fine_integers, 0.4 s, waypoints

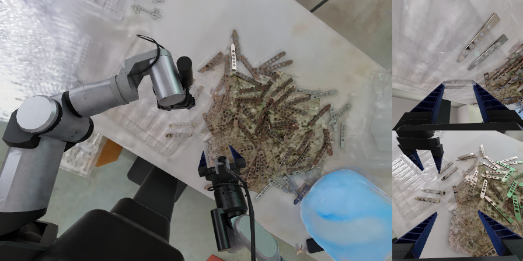R 335 -102 128, 45 46 -76, 71 -70 -1, 103. L 386 108 67, -21 -17 -96, 61 -79 0, 68. Camera 449 70 756, -15 -10 -98, 54 -84 0
33461,-10166,12753,-25115,-10461,-9119,10278,38610,10791,6658,28632,9735,-3903,6762

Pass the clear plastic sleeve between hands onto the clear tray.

34140,-11692,12961,-25152,-10477,-9150,10340,35646,15305,6194,29757,6678,-4120,2660
